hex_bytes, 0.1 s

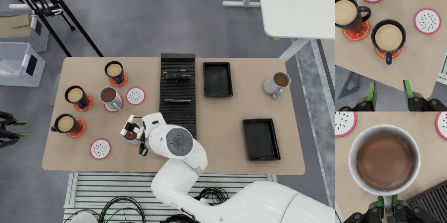R -109 751 109, -39 91 16, 41 1 91, 11. L -563 673 133, 40 90 17, 40 0 -91, 43. Camera 855, -1 96 29, 100 2 0

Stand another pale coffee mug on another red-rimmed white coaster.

8BE9098627AA8038C8FF48008008008008008007BF
